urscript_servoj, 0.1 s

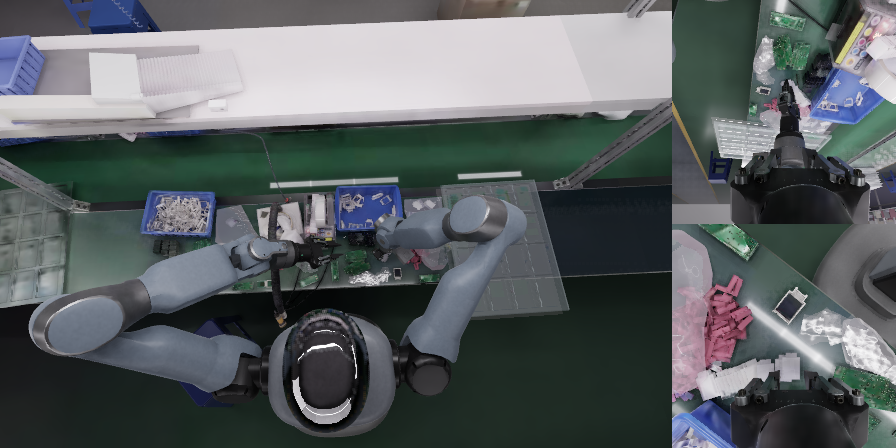R joints -117 -66 48 115 -48 26 -11, 350 -200 18, 0 0 -100, -61 79 0, 30. L joints 80 55 -53 -137 68 1 -15, 309 -37 299, 18 -74 -64, 97 23 0, 27. Camera 66 -18 1287, 31 -1 -95, -5 -100 0
servoj([-2.0421, -1.1606, 0.8294, 2.0044, -0.8319, 0.4531, -0.2001]) # right
rq_move(180) # right
servoj([1.4000, 0.9611, -0.9294, -2.3889, 1.1944, 0.0193, -0.2655]) # left
rq_move(189) # left

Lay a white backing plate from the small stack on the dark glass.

servoj([-2.0512, -1.1619, 0.8296, 1.9987, -0.8352, 0.4491, -0.2001]) # right
